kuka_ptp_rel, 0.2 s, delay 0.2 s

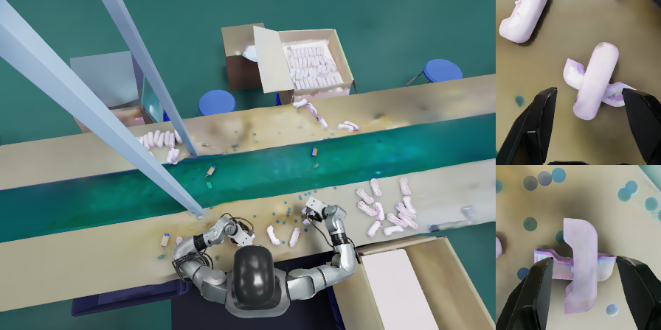R joints -33 -71 13 6 14 38 72, 279 -278 79, 24 31 -92, 80 -60 1, 47. L joints -57 59 -47 -37 -3 30 -80, 180 43 88, -18 -41 -89, -75 64 -15, 52. Camera 76 15 1117, 40 0 -92, -4 -100 -2

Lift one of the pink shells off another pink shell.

R: PTP_REL {A1 -0.15, A2 -0.04, A3 0.08, A4 0.01, A5 -0.08, A6 -0.02, A7 0.07}
R: GRIP(46.5)
L: PTP_REL {A1 -5.28, A2 -3.14, A3 -4.52, A4 3.67, A5 -0.22, A6 -3.38, A7 -3.16}
L: GRIP(50.7)
